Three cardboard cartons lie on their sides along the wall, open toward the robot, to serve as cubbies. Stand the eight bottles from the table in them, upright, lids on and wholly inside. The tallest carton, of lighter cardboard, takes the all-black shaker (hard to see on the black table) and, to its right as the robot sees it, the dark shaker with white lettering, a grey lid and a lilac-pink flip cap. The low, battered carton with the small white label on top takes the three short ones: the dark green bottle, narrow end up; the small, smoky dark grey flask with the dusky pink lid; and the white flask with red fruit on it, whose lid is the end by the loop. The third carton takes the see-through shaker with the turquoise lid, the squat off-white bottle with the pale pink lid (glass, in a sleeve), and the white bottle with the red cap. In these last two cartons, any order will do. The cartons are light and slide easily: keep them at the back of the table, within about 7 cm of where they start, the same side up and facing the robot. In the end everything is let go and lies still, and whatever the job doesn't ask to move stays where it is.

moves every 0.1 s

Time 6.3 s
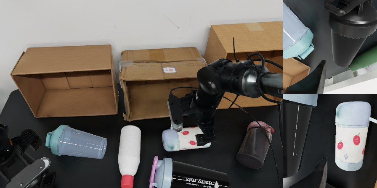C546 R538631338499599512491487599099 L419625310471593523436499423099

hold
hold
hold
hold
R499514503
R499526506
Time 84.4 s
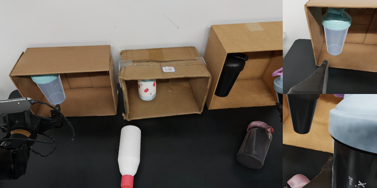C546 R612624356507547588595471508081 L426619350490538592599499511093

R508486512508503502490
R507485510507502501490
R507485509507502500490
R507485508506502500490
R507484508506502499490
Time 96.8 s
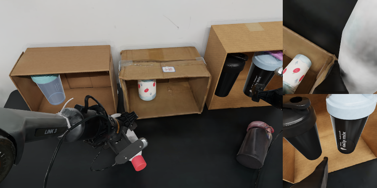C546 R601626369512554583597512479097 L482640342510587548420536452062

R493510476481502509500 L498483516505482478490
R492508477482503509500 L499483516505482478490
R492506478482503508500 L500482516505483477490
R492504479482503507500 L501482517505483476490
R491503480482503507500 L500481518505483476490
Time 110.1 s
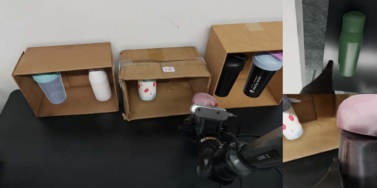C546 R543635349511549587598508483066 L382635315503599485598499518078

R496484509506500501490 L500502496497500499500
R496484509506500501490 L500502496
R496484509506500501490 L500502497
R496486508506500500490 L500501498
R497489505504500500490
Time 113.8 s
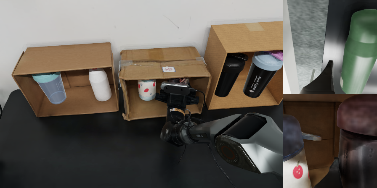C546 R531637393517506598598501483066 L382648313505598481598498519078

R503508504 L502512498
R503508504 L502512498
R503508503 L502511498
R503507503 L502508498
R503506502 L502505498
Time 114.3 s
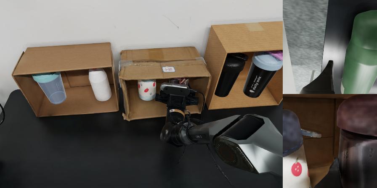C546 R531638393517506598598500483066 L382652313505598482598498519078

R503504502 L502503498
R503504502 L502503498
R503504502 L501502499
R503504502
R502503502
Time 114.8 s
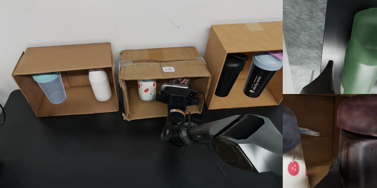C546 R532639394517506598598500483066 L383652313506598482598498519078

hold
hold
hold
hold
R499499499500500500517 L500500500500500501460
R500499500500500500517 L500500500500500500460
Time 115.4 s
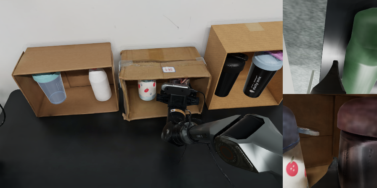C546 R532639394517506598598500483069 L383652313506598482598498519065

R500500499500500500513 L500500500500500500466
R500504498 L500499500500500500484
R501507498 L500499501501500501484
R500507498 L500500501501500501484
R500506498
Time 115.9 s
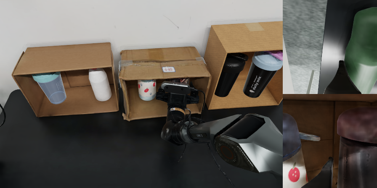C546 R532637395517504598598501483082 L383652313505598482598498519047

R499506487497500500500
R497505477495501500500
R497502465494501502500 L501491501
R494498458493501503500 L501483501
R495497459494501504500 L501478501
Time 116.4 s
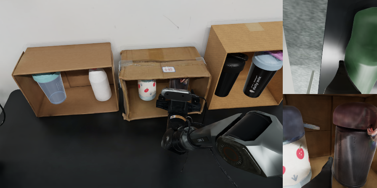C546 R531638384518512598598499482082 L383651313505598482598499519047

R502497458493501504500 L505471505501501499490
R507497458492502505500 L510467509503501498490
R509497465493502505500 L510470511503501499490
R516497471492502507500 L519474520506502499490
R524498474490501509500 L527479526508502499490
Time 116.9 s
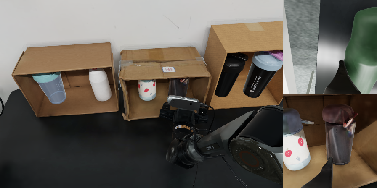C546 R535636369518523596598504480082 L386643315505599485598498518047

R526500476489501510500 L530481528509502498490
R530502479488502511500 L534484528510502498490
R533502481488502511500 L535485529510502498490
R535502481488501511500 L537485530511502498490
R524502487491501508500 L527487523509501499490
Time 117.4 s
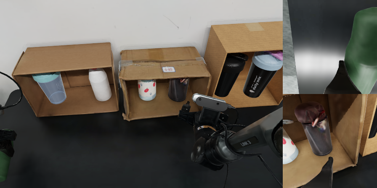C546 R548634361517539590596515476082 L400639325507600495599494513047

R523502487491501508500 L527486522509501499490
R526502485490501509500 L531485523510502499490
R532502482488501510500 L535483527512502498490
R525503487491501508500 L528485522510502498490
R524503487491501508500 L528485522510502498490
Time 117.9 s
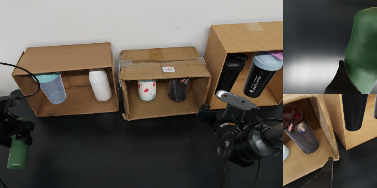C546 R558633356514551585593523471082 L411637332508600505599491509047

R526503485490501509500 L532484523511502499490
R531502481488502510500 L536483526513502499490
R523503485491502507500 L529485522510502499490
R522503485491502507500 L529484522511502498490
R526502484490502508500 L532483523512503498490
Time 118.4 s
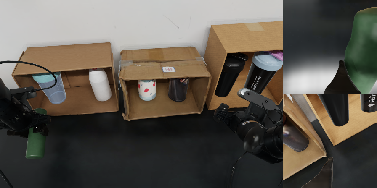C546 R569632351510562578589530465082 L423634339510598516599490504047

R531502481488502510500 L537481525515503498490
R522503485490501508500 L529483521512502498490
R521504484490502507500 L530483520513502498490
R525503483489503507500 L534483520514502498490
R531502480487504509500 L540481522517503498490
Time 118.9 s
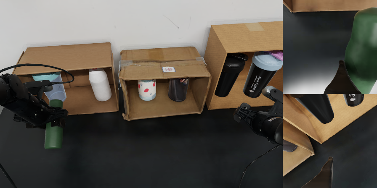C546 R580631346506572569583535457082 L436631345512595529599488498047

R522503484490502507500 L531482519513502498490
R520503484489503507500 L531482517514501498490
R523502483488504507500 L535482516516501497490
R527500482486504507500 L541482516519501497490
R529496483486506508500 L546481514521501497490
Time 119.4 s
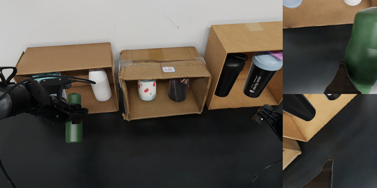C546 R589631340502581558577536447082 L448629348515590542599487493047

R529494483485506508500 L546480512522501498490
R527494483486506507500 L540480511521501498490
R527494482485507506500 L540480510522500497490
R528494481484508506500 L541480509523500497490
R524494484486507505500 L536480508520500497490
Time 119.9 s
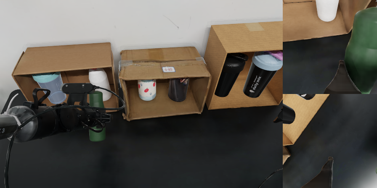C546 R602628333499592540567530432082 L467628349518576563598489486047

R525495483485507505500 L538482509521500497490
R526496483483507506500 L540484511522500497490
R523498485485507505500 L535486511519500497490
R523499483484507505500 L536490511519499498490
R523499483483508505500 L538492512519499498490
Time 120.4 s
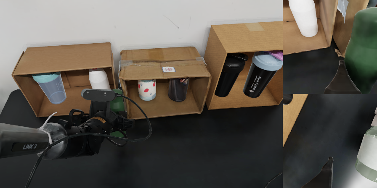C546 R612625328497597524558521422082 L482627350520560577598491481047

R522499484484507505500 L536492512519499498490
R521500483484508505500 L538492514519499498490
R520501483484507505500 L541490518520498498490
R519501483484507505500 L542488520521498497490
R513501486488505504500 L531486517517498497490
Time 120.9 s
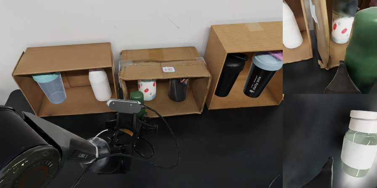C546 R621624324494600508550510414082 L496630352520545587598495480047

R508504489491504504500 L525486515515499498490
R505507492493503504500 L523487515513499498490
R504508493493502504500 L522487515512499498490
R504507494494502503500 L520487514511499498490
R503506494495502503500 L517486512510499498490
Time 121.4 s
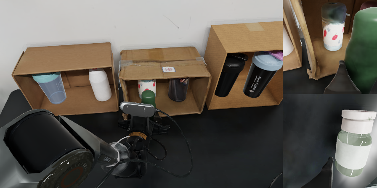C546 R624625322491600500547504412082 L505632356521535591598498479047

R502505495495502502500 L515486511509499498490
R502505495495501502500 L513486510509499498490
R502505495496501502500 L513485510508499498490
R502505495496501503500 L513485510508499498490
R502505495496501503500 L513485510508499498490
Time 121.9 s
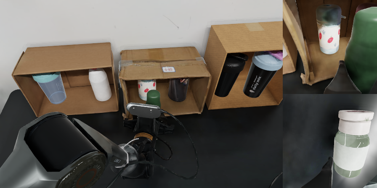C546 R625626321490599497546503411082 L508633357521531593598499479047

R501504496496501502500 L510485509508499498490
R500503497497501502500 L507484508507499498490
R499502497497501502500 L505484507506499497490
R499502497 L505483506505499497490
R499502497 L505483506505499497490
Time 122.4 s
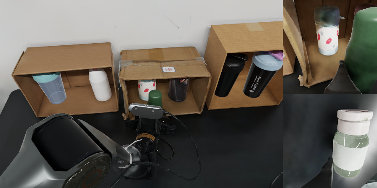C546 R625627321488599496545501411082 L510633358521529593598499479047

R500502497 L504484506505499498490
R500501498 L504485505505499498490
L502489503503500499490
L501494502
L501496501
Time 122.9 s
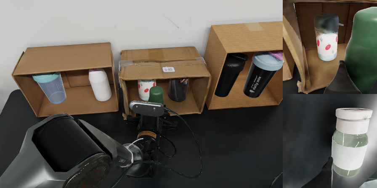C546 R625627320487599494545501411082 L510630359520525595598499480047

L500497501
L500497501
hold
hold
hold
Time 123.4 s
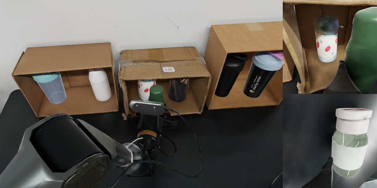C546 R625627320487599494545501411082 L511629359520525595598498479047

hold
hold
hold
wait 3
R500505500499500501516 L507503506503500500490
R499509500499500503516 L514506512505500500490
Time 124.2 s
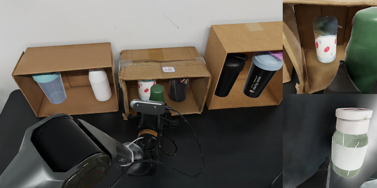C546 R625628320487599494545500411094 L512629360521524595598498479047

R498516499497500506508 L516508521506500500490
R497521500497500508500 L513510525505500501490
R495525500497499509500 L508509532504501501490
R494526500497499509500 L502507535
R495522500498499508500 L498507532
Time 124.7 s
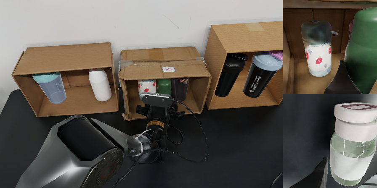C546 R624637319477597487545499411098 L517631372522518596597499478047

R496520501499500506500 L497506527
R496518501500500505500 L498506522
R497517502500500504500 L498507518499501502490
R497514503 L498507513
R498511503 L498509508
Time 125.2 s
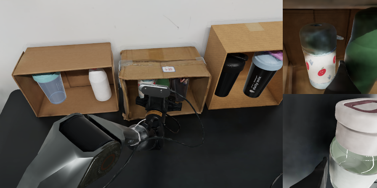C546 R623643318472595484545498411098 L517631379523518596597499477047

R498510503502500501500 L498511504
R497510502 L498512502
R497510501501500502500 L498512502
R496511499 L498512502
R496510499 L497511502
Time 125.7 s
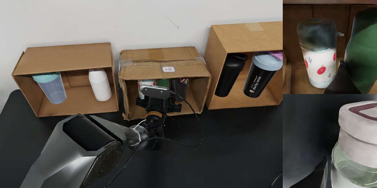C546 R622647319471594485545499410098 L517634380523519595597501476047

R497507499 L497508502
R497505499 L497506501
R497503499 L497504501
R497503499 L498504501
R497503499 L498504501
R497503499 L497503501
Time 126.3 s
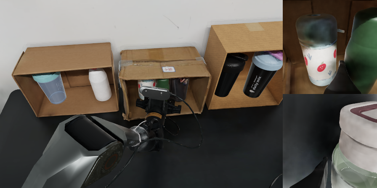C546 R622648319470594485545500410098 L517636380523520595597501476047

R497502499 L498501501
R498501500
hold
hold
hold
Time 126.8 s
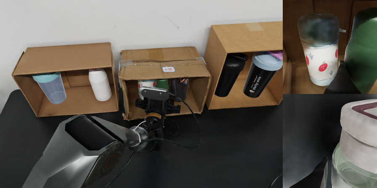C546 R622648318470594486544500410098 L516636380523519596597501477047

R500500500500500500470 L500500500500500500517
R500500500500500500470 L500500500500500500517
R500500500500500500482 L500500500500500500513
R500500499500500500483 L500505498
R500500499500500500483 L500507498
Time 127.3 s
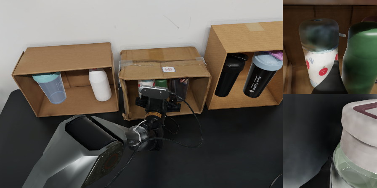C546 R622648319470594486544501410085 L516634381522516596597500477063

R500500499500500500484 L500507498
L499506492
L497505486
R500489499 L495503478
R499477500500499499490 L493499473
R495465501503498497490 L491495470499500500500
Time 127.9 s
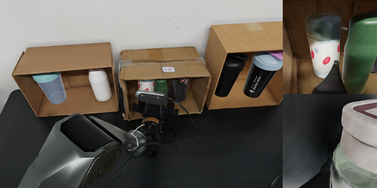C546 R621647318470594486544501410085 L514635375522520596597501477063

R491454502505496495490 L489492469499501500500
R481459506508492494490 L483490469498501500500
R471468510510489493490 L478489470497502501500
R463476512513486493490 L474489472496502501500
R460480516516484492490 L471489474496502501500
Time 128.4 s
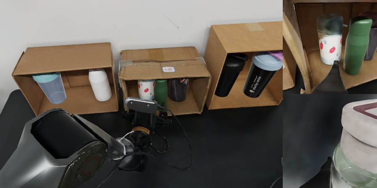C546 R612636320479598494556507417085 L506631363524524594597500475063

R473484514513489494490 L479492484
R473484516515489494490 L476492487498501501500
R470483517517488493490 L472491486497502502500
R463482519519485492490 L465490485496503502500
R459481520520484492490 L462490486495503501500
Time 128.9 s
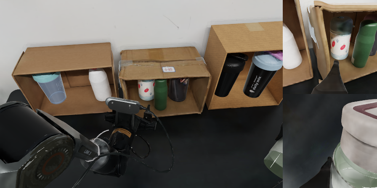C546 R599633322487599508571515431085 L495626357526528593596500473063

R460481521521484493490 L462491488494503501500
R460481521522484493490 L463492489494503502500
R461481522523483493490 L463492488494502502500
R461480522523483493490 L463493488494502502500
R461480522523483494490 L462495487494502502500
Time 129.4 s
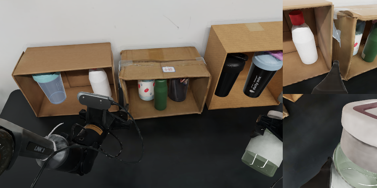C546 R582630326491596528586522454085 L479620353528533590596499471063

R461479523524483494490 L462496486494502503500
R461479523524483495490 L475499489495502503500
R461478524525483496490 L488502492496501502500
R461478525525483497490 L497505495
R460477525525483498490 L499505496
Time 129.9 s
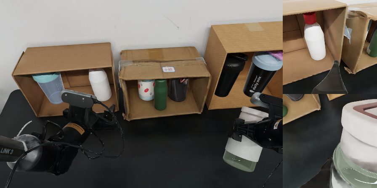C546 R568629329488587547596523483085 L471618351529537588595500469063

R460477526525482499490 L499505496
R460477526525482499490 L499505496
R460479526524481500490 L499504497
R460480525524480501490 L500502498
R459480524523479502490
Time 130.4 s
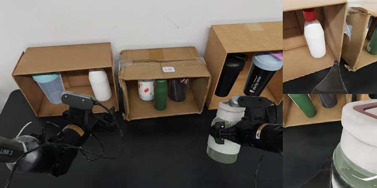C546 R556628334478576561597520509085 L471619350528539588595500469063

R458480523523479503490
R457479522523479504490
R458479522523478504490
R458479522523477504490
R459479522523477505490
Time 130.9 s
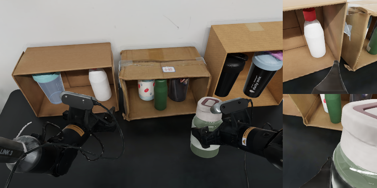C546 R543629338458562566589516542085 L471619350528539588595500469063

R459479524523477506490
R460478526524477506490
R461481526524477507490
R462484525524477507490
R467489522521481507490
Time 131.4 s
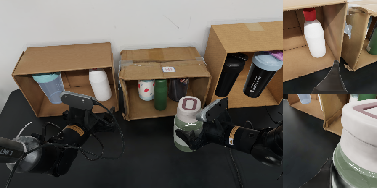C546 R531634343437548561572508569085 L471619350528539588595500469063

R473491518519485507490
R480488515515490506490
R486487513513494506490
R489487512511496506490
R490489511509497505490
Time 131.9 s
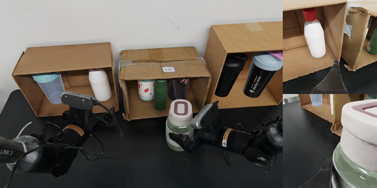C546 R526637345429540557564502577085 L471619350528539588595500469063

R492491511508498504490
R493494510506498503490
R493497510506498503490
R494499509505499503490
R495500509504499502490
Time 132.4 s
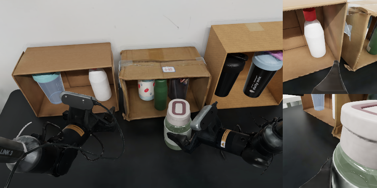C546 R525637346426535558562501579085 L471619350528539588595500469063

R496500508503500501490
R497500508
R497500508
R497500508
R497500508
R498500508
R498500508
R498500508
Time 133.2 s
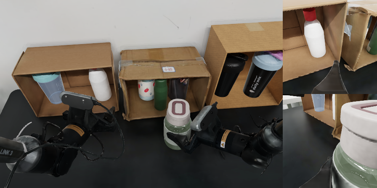C546 R524637346426534558562501579085 L471619350528539588595500469063

R499500504501500500514
R500499500500500500514
R499499500500500500511 L508504496
R499498500 L517507491500502499500
R506497495 L526512485
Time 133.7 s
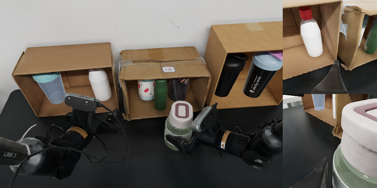C546 R525638345426535557562501579098 L473619349529539588595499469063

R513497490 L531516482500502500500
R516495489 L529516483500502500500
R518489486501500500500 L528516482
R520486483500499498500 L530517481501501500500
R521485481500500498500 L530517480
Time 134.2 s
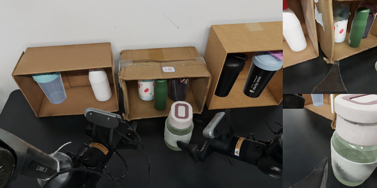C546 R533638339428538558564503577098 L488625340533539586594498465063

R521484476499503496500 L530517481501501501500
R520482471498507495500 L531517481501501501500
R519482470497509494500 L531516483
R518481471497512494500 L533515485502501500500
R517480469497513494500 L534514486503501499500
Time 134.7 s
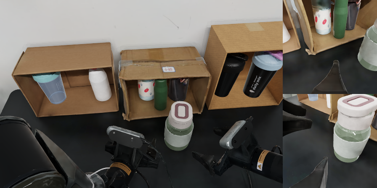C546 R542631326438547563572501570098 L501633331535539585593499462063

R515481469497514495500 L534513486503502499500
R518481470497514495500 L534514487503501499500
R519482474497513496500 L532513489502501499500
R518483477498511496500 L529512491
R511489486499507498500 L519508495
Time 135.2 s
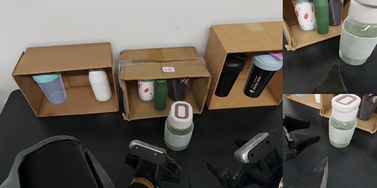C546 R550624314454553571583498556098 L514638326537538585592499460063

R508493488499505499500 L513506500502501500500
R506494489499504500500 L509505504
R506494488499504500500 L509504505
R506494490499504501500 L509503505
R504495492 L508503505
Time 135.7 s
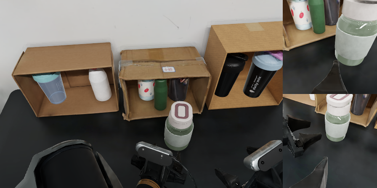C546 R553623309459555572586499550098 L517640326538537585592499460063

R503495493499502501500 L507504504
R502495493 L507504503
R502495494499501500500 L507504503
R502495494499501500500 L507504503501501501500
R500496496 L505504503
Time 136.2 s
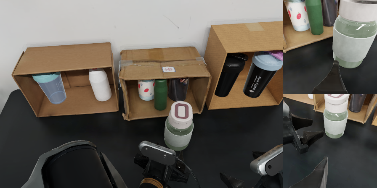C546 R555622306461557572588499548098 L519640327538536585591499459063

R499497498 L503504502
R498497500 L502504501
R497496501 L502504501
R497496501 L502504501
R497496502 L502503501
